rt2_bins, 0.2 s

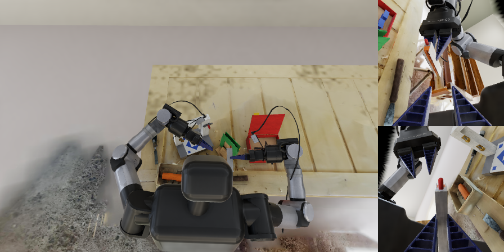R 292 -179 254, 5 98 -19, 45 -19 -87, 15. L 320 -72 296, -41 -87 -26, -59 4 80, 32. Camera -134 11 1269, 51 3 -86, 2 -100 -2

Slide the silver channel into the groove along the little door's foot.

0 119 143 135 139 107 149 255 128 128 128 128 128 128 177
